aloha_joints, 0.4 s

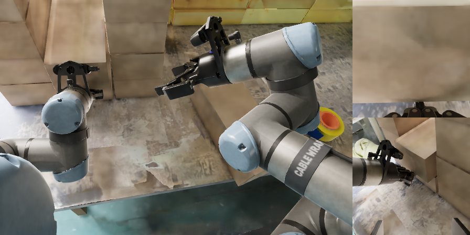R joints -65 -74 -131 -22 114 -7, 440 -122 300, 39 64 -66, 72 -66 -22, 88. L joints -99 -112 -128 14 93 -4, 590 89 104, 71 -5 -71, -8 -100 0, 0. Camera 85 7 754, 47 -24 -85, -25 -96 13
[-1.734, -1.946, -2.228, 0.247, 1.631, -0.064, 0.00, -1.132, -1.287, -2.288, -0.390, 1.997, -0.123, 1.00]

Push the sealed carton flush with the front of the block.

[-1.735, -1.971, -2.236, 0.282, 1.633, -0.065, 0.00, -1.132, -1.287, -2.288, -0.390, 1.997, -0.123, 1.00]
